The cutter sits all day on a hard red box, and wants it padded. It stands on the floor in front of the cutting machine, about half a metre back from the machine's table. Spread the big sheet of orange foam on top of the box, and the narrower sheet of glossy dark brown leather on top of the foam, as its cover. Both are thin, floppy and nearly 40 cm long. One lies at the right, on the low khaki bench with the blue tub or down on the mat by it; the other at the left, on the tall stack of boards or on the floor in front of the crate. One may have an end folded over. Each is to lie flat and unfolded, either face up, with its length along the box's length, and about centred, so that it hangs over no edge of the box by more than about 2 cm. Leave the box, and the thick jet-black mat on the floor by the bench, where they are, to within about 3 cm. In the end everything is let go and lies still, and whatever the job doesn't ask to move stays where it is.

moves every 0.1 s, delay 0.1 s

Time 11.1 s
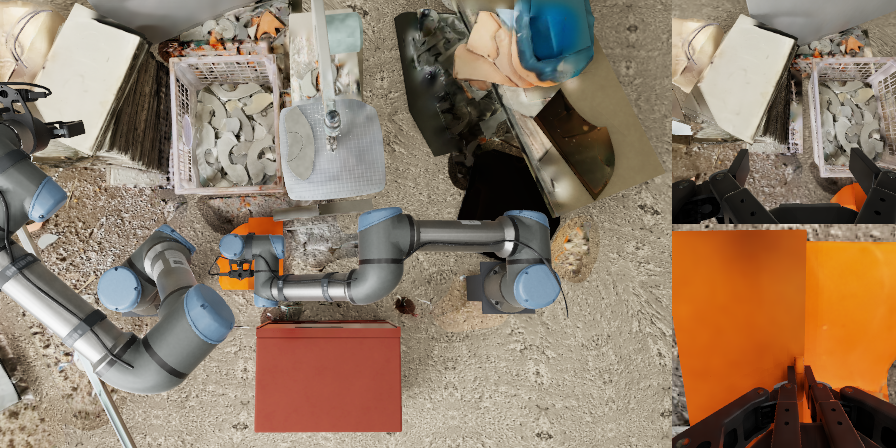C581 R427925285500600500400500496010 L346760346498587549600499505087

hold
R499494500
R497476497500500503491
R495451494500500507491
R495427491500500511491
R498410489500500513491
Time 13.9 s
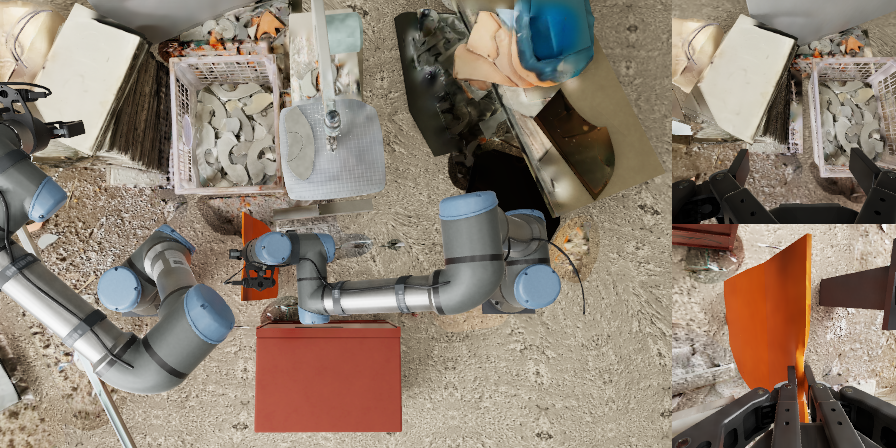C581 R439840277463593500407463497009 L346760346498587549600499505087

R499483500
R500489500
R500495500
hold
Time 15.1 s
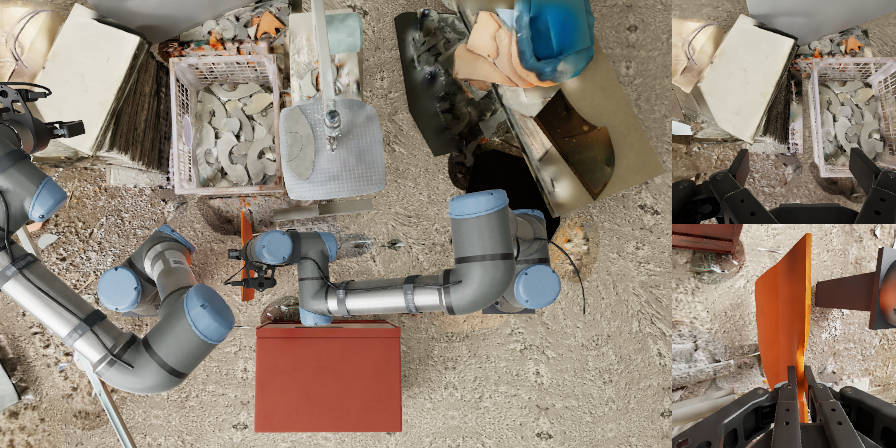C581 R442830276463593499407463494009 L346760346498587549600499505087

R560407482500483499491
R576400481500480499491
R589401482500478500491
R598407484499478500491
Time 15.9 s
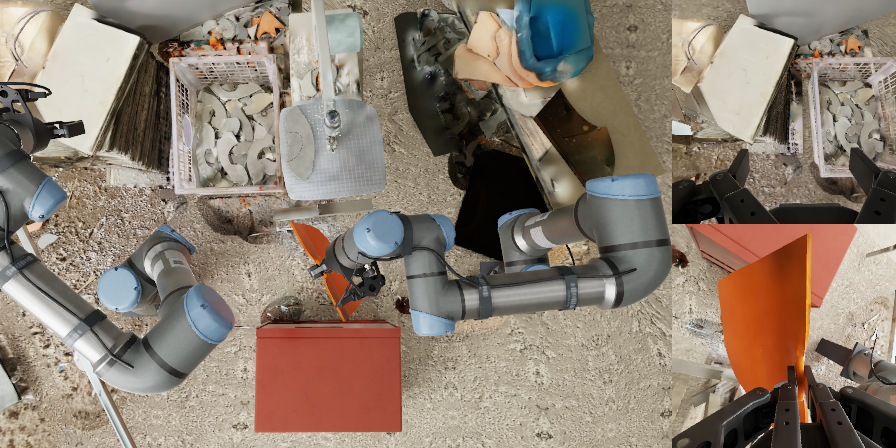C581 R504765263469593481422463449009 L346760346498587549600499505087

R545480497499492501491
R519492499500497500491
R504499499
hold
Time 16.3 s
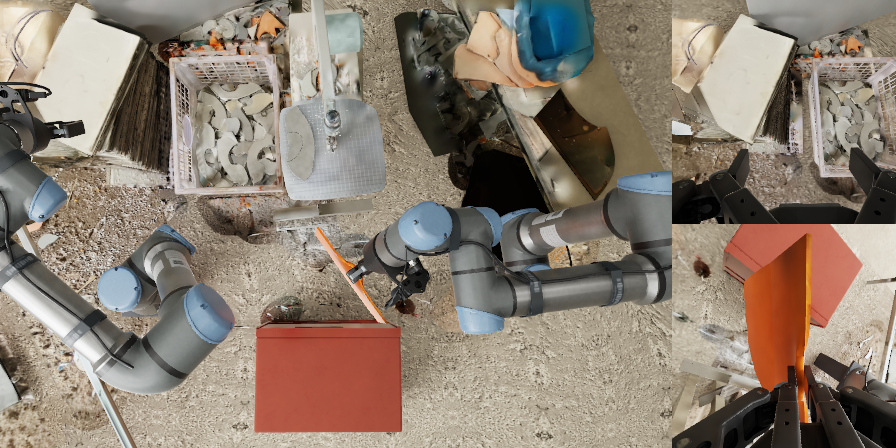C581 R515760262469593479426462444009 L346760346498587549600499505087

hold
hold
hold
hold
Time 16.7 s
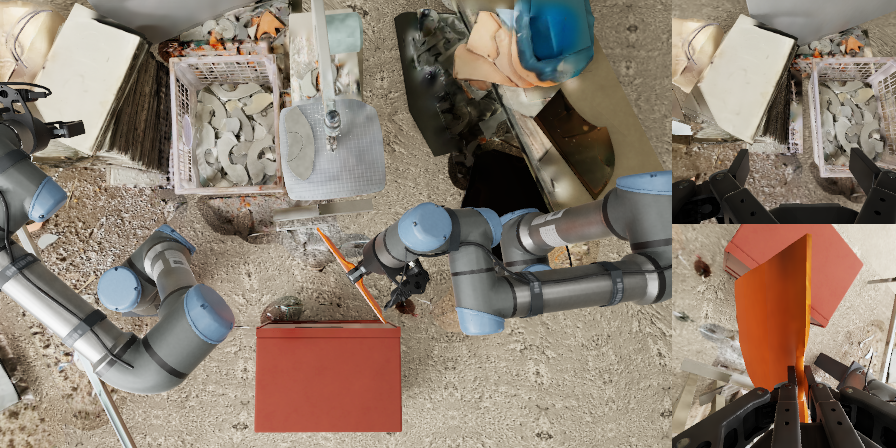C581 R515760262469593479426463444009 L346760346498587549600499505087

hold
R496499499
R486496493500503499491
R470491484500506499491
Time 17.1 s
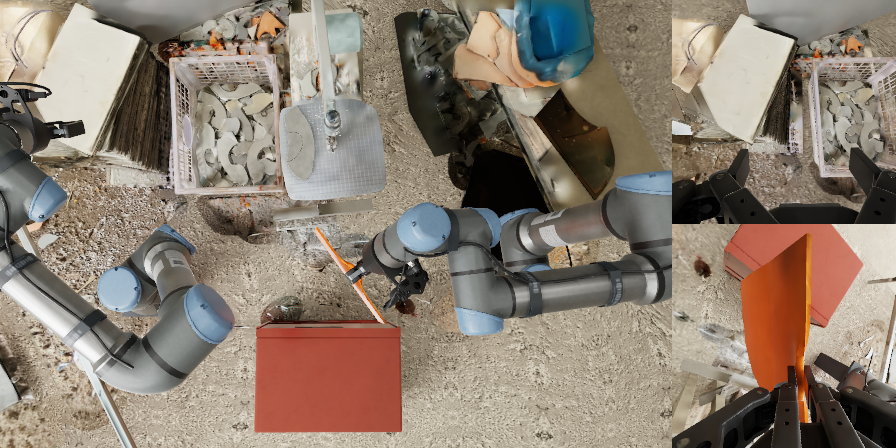C581 R513759261469593479425463445009 L346760346498587549600499505087

R454487473501510498491
R441485462502512498491
R432486451502515498491
R427488440501517500491
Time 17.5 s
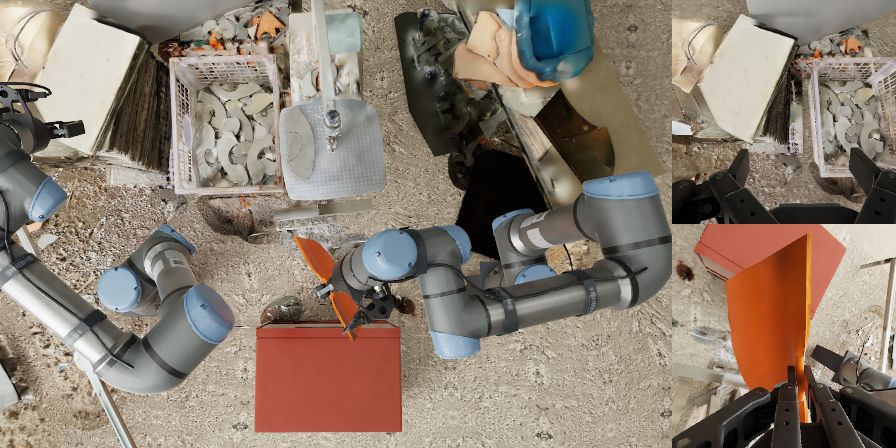C581 R494754249469594485417466456009 L346760346498587549600499505087

R426492430501518501491
R428496421501518502491
R433501415500518502491
R441505412499518503491
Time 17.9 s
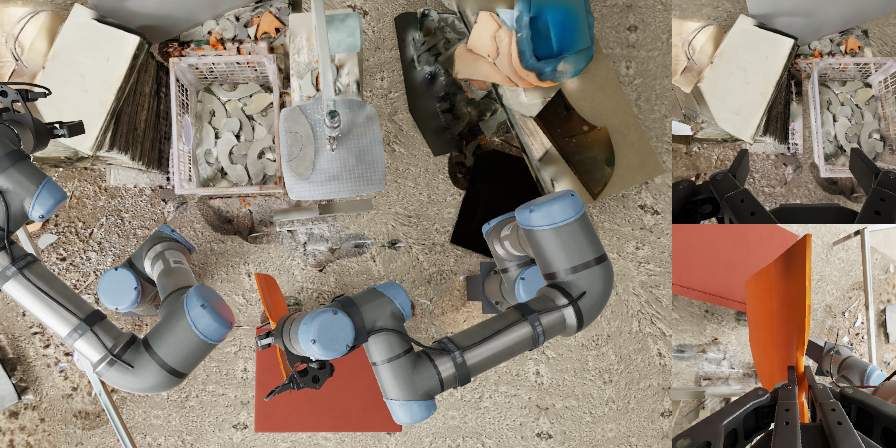C581 R470752226465593493410465473009 L346760346498587549600499505087

R451509414499516504491
R462510421499514504491
R471511432499511504491
R481509447498509503491
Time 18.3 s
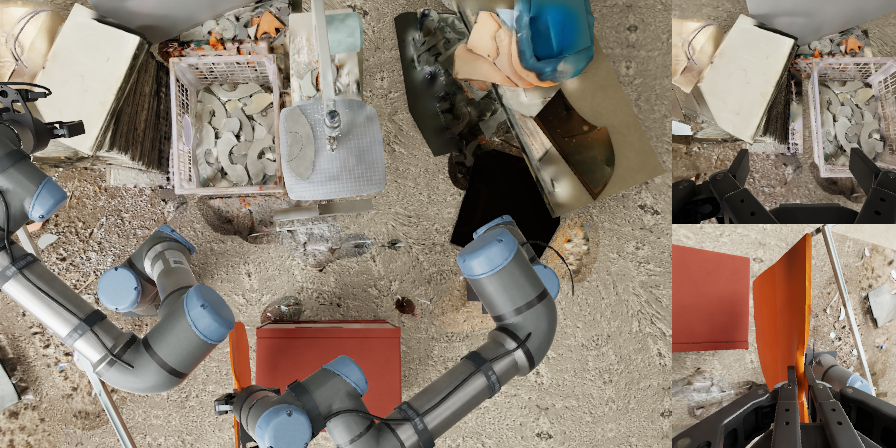C581 R451755193459591499409460493009 L346760346498587549600499505087

R489507467499506502491
R496503486
R499502497
hold
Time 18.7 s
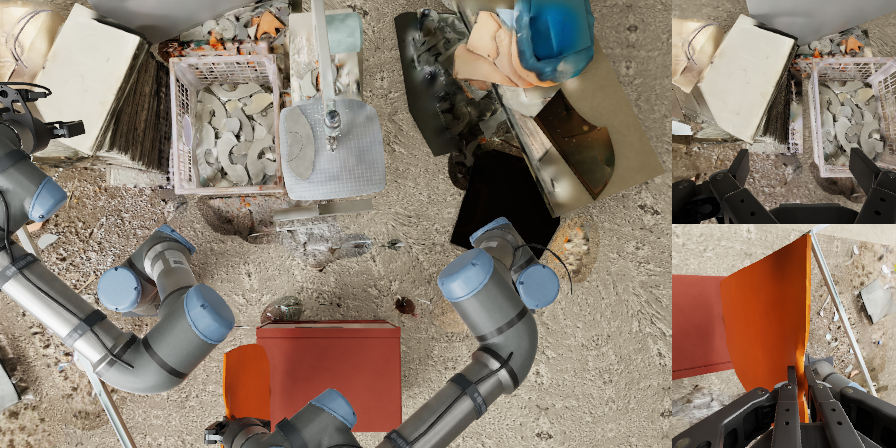C581 R448757185458591501409458498009 L346760346498587549600499505087

hold
hold
hold
hold
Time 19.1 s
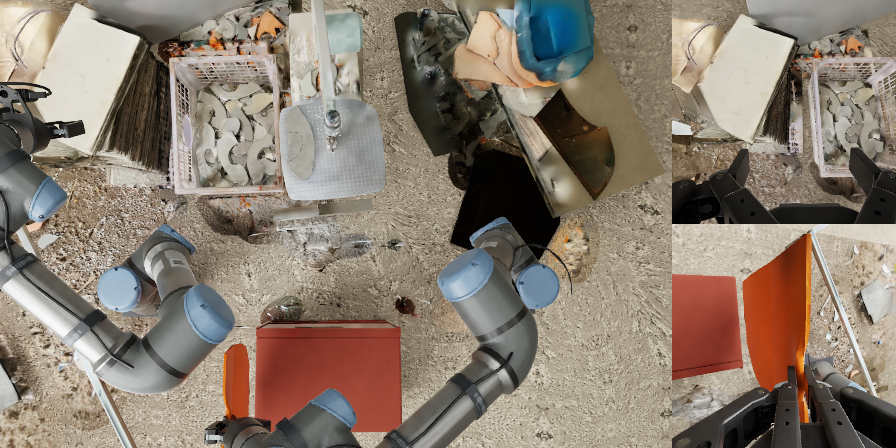C581 R448757185458591501409458498009 L346760346498587549600499505087

hold
R501501499
R507504497
R515509493
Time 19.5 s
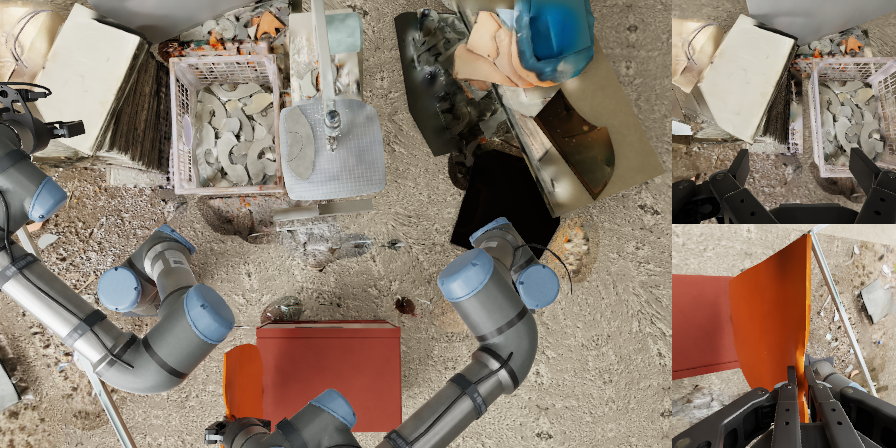C581 R448758184458591501409458498009 L346760346498587549600499505087

R525514491
R533519490
R540525491
R546529493
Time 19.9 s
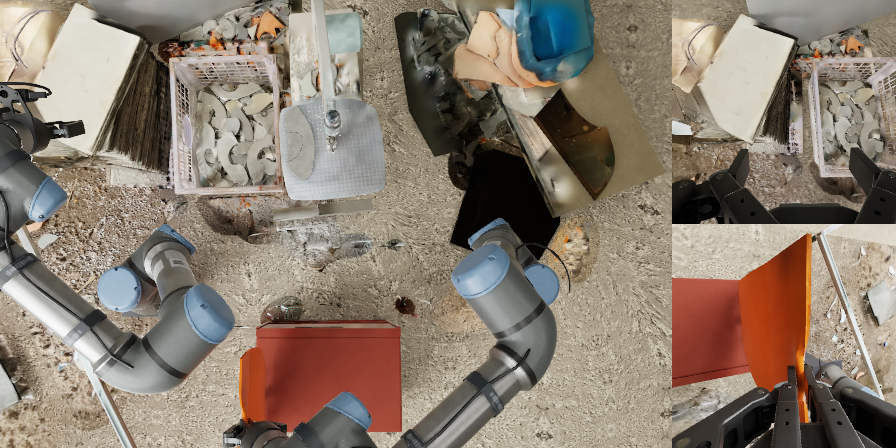C581 R457764181458591501409458498009 L346760346498587549600499505087

R551534496
R555539500
R557540504
R556540508
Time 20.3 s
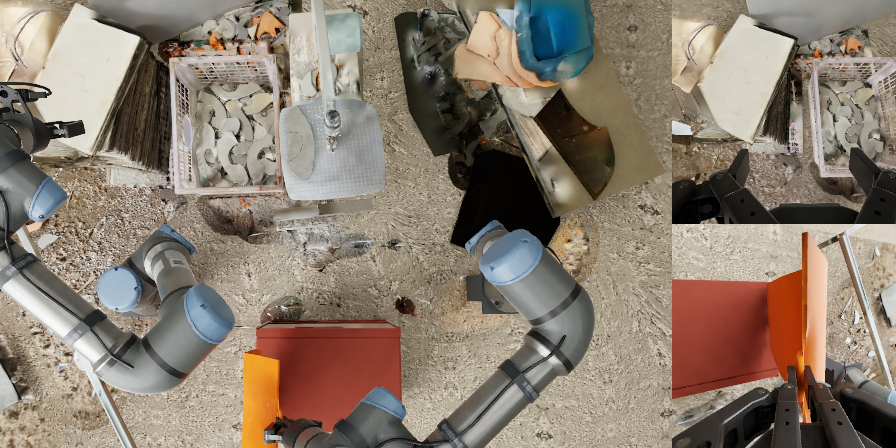C581 R476777180458591501409458498009 L346760346498587549600499505087

R552539511
R547536513
R539530513
R530523511
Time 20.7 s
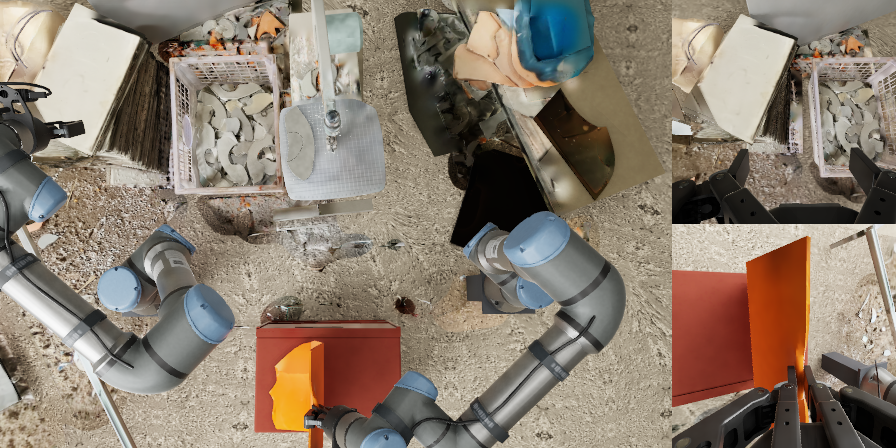C581 R494792183458591501409458498009 L346760346498587549600499505087

R518514507
R508505503
R502500501
hold
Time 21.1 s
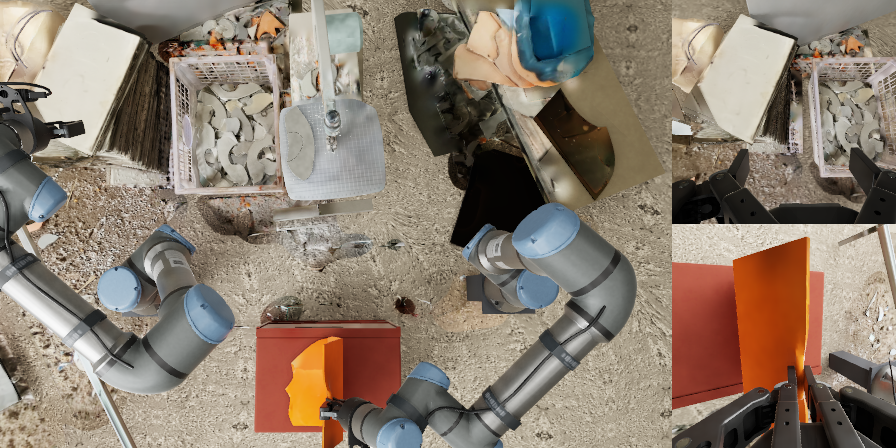C581 R501797185458591501409458498009 L346760346498587549600499505087

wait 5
R506506498
R521524492
R542548487
R561567487499500499491
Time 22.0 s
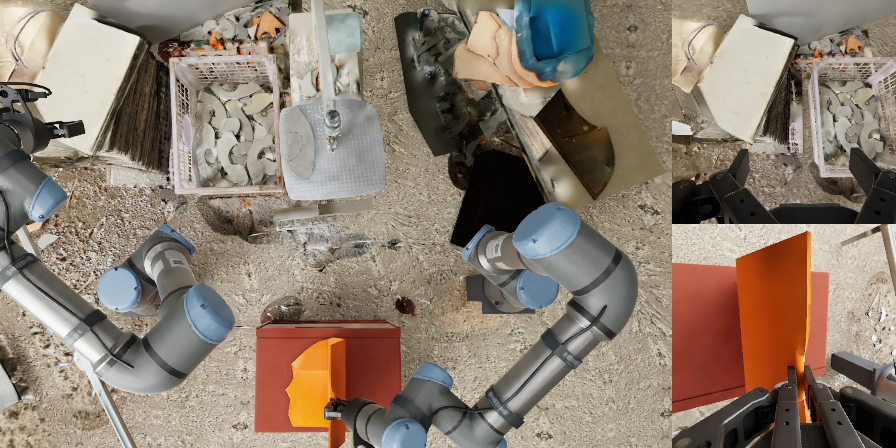C581 R505802184458591501409458499009 L346760346498587549600499505087

R572576494
R575576503
R569569512
R555554516500501501491
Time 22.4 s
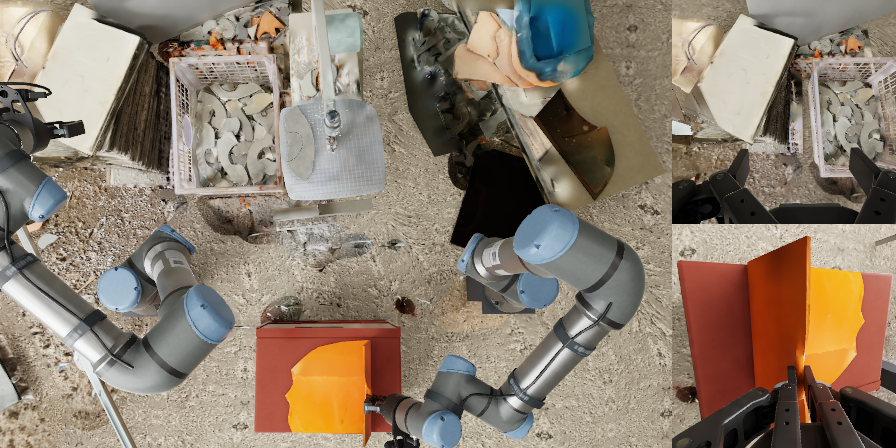C581 R530827182458591500409458499009 L346760346498587549600499505087

R500500500500500500491
R500500500
R497495498
R496494499
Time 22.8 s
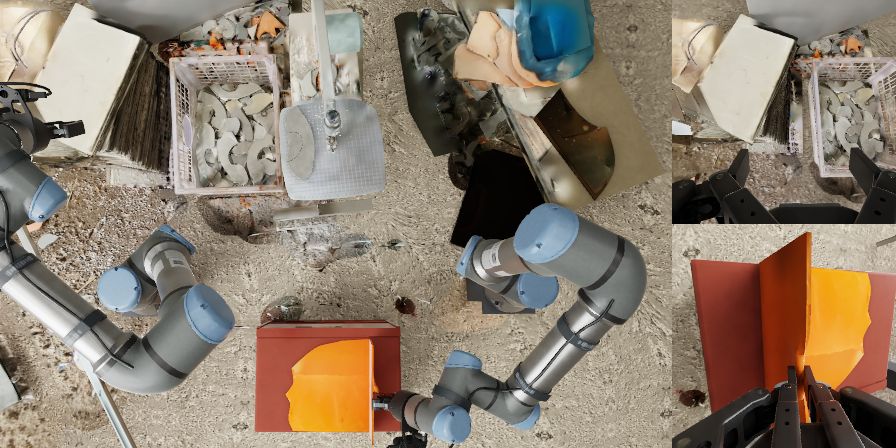C581 R531827182457590499410457500009 L346760346498587549600499505087

hold
hold
R497498498
R489490494
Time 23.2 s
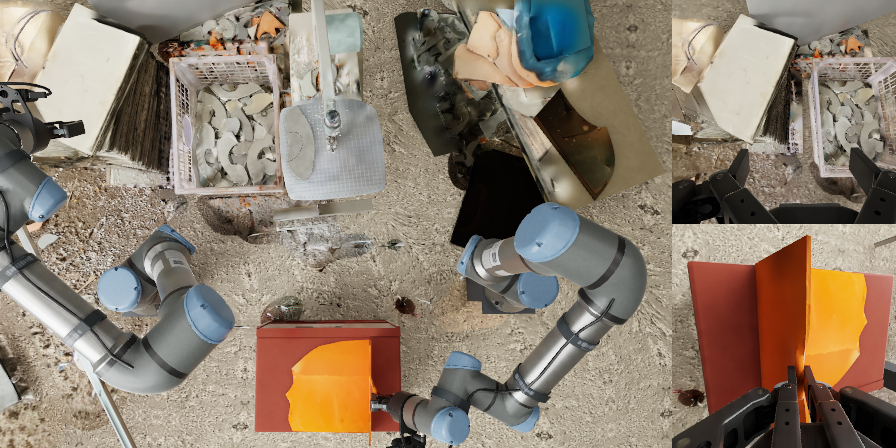C581 R531827182457590499410457500009 L346760346498587549600499505087

R476479488
R463468485
R452460484
R444453486501500499492
